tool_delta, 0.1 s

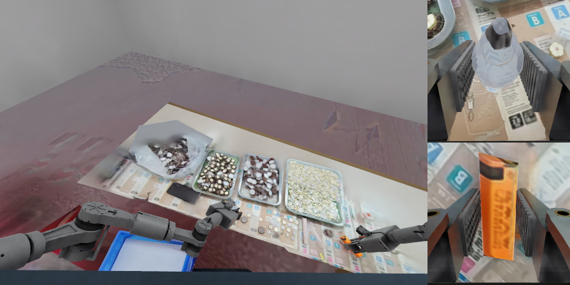R 570 841 215, -8 99 15, 89 0 46, 28. L 95 818 359, 38 77 52, 81 0 -59, 33. Base. Camera 870, 0 73 68, 100 -1 0

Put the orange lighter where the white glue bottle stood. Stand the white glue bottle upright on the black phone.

R508493469500500500493 L507500486500500500494 B500500500
